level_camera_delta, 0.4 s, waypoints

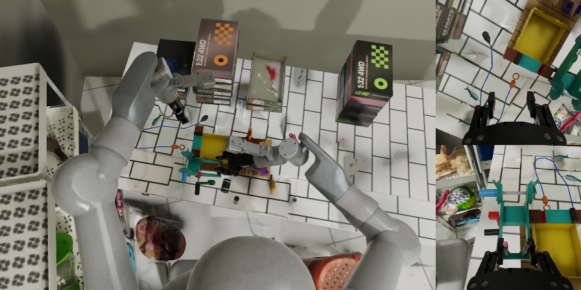R 26 1091 382, -81 58 7, 9 0 100, 33. L -96 1020 526, 22 97 8, 34 0 -94, 45. Camera 1236, 1 93 38, 100 -2 0

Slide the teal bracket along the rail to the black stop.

R501500508500500500488 L500500500500500500501
